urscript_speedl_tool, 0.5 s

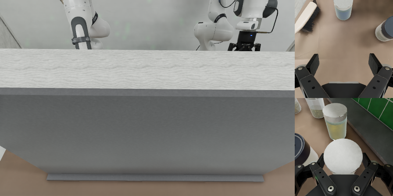R -144 790 480, 69 60 -40, -50 0 -87, 87. L 483 606 680, 0 88 -47, -100 0 1, 88. Camera 879, 1 80 60, 100 -1 0

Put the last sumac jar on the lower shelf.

speedl(in_tool([0.000, -0.001, 0.000, 0.00, 0.00, -0.01]), a=5) # right
rq_move(148) # right
speedl(in_tool([0.000, 0.000, 0.000, 0.00, 0.00, 0.00]), a=5) # left
rq_move(0) # left
